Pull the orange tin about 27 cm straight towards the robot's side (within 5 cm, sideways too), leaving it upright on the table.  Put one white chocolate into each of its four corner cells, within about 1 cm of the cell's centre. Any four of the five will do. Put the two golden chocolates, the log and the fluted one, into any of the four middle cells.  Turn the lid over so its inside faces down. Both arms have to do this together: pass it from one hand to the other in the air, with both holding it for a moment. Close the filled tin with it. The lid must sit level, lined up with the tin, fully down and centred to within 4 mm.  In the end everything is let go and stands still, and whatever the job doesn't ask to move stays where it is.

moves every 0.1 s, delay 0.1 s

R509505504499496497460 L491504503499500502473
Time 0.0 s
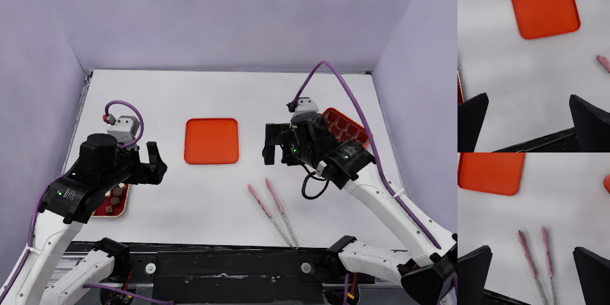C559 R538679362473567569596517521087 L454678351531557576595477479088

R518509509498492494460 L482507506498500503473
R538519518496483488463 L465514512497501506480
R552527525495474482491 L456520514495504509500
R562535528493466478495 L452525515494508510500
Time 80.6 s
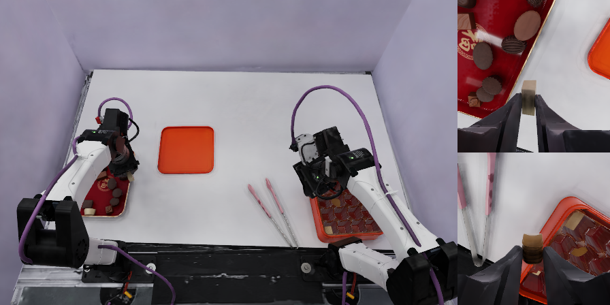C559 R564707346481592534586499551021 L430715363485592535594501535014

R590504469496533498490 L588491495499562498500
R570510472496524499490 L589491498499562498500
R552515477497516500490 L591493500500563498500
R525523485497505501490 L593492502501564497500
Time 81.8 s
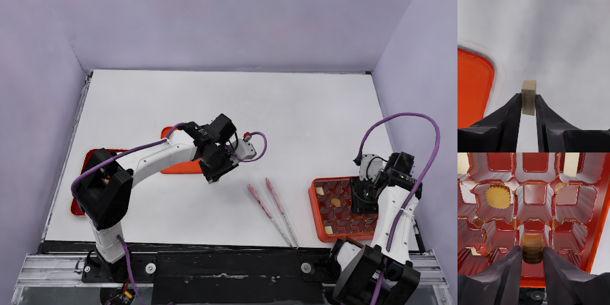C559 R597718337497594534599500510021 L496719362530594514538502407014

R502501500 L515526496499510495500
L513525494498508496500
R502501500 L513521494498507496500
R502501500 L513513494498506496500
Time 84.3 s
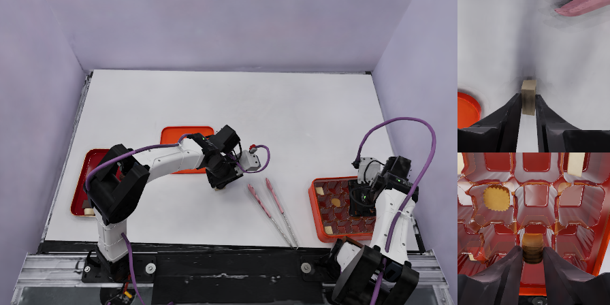C559 R596721336497594535600500509021 L501731361535593510529499404014

R501514502 L500503501500500500490
R501513501 L500503501500500501537
R501512501 L500503501500500501538
R501512501 L500503501499500501533
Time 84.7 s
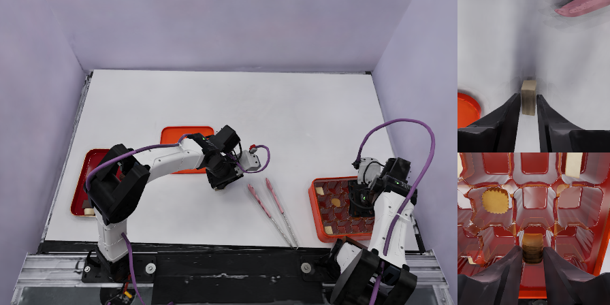C559 R596721336498593537600499508021 L501731361535593510529499404032

R501512501
R501511500
R501504501 L501498501
R502501501 L501498501
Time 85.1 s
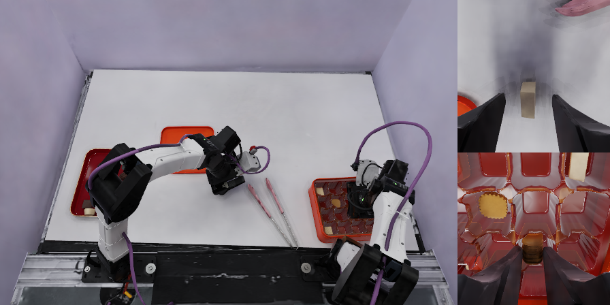C559 R596725336497594535600500508021 L501732361534594509529499404050

R501500501500500500514 L501498501
R501500500500500500507 L501498501
R501500500500500500506 L501498501
L501498501
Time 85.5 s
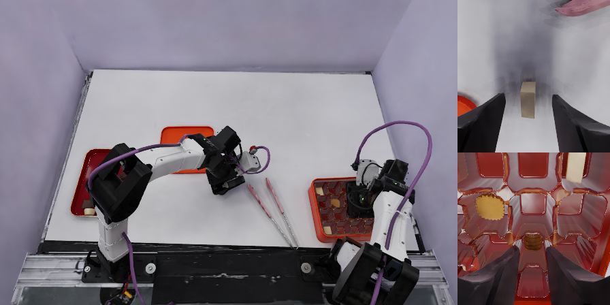C559 R596725337497593536600500508027 L501732361534594509529499404050

L501498501
L501498501
L501486501
L501474501
R500490500 L499454502502500499500
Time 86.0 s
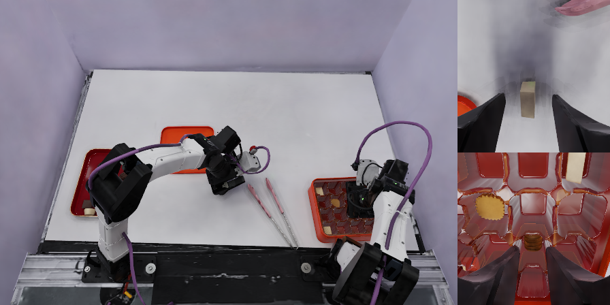C559 R596725337497593536600500507027 L501731361534594509529498404050

R500479500 L495440502503500498500
R498464500 L477433504509499496500
R496450501500498500500 L461429507515499494500
R478451504500489500516 L437441512524498491500
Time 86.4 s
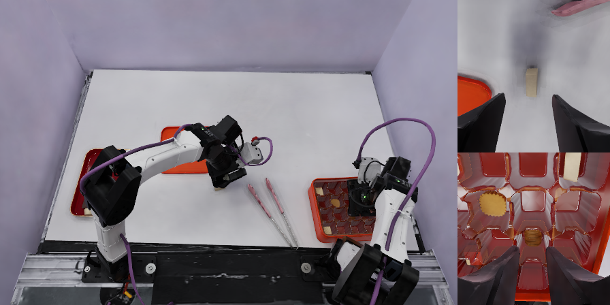C559 R597720337497593536600500507027 L501718362536592512527501404050

R459459505498481501516 L416459518531497491500
R432477507496468501512 L406476521535496491500
R419487509496463501500 L411478529540497490500
R414493512497461500500 L419474535543499488500
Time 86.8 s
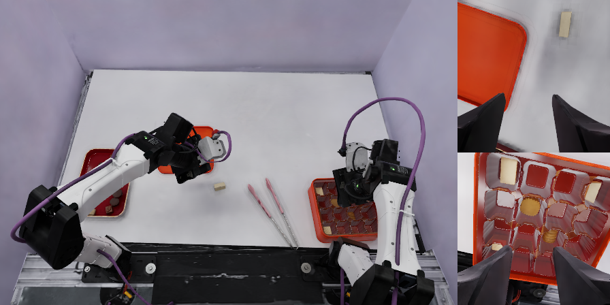C559 R584709341488593536594499533043 L475706363543583535534522408050

R415493517499462499500 L423472535545501487500
R415493524501463499500 L427470534545503487500
R414492530504463500500 L430469531545505488500
R411490532506462502500 L448471525539508491500
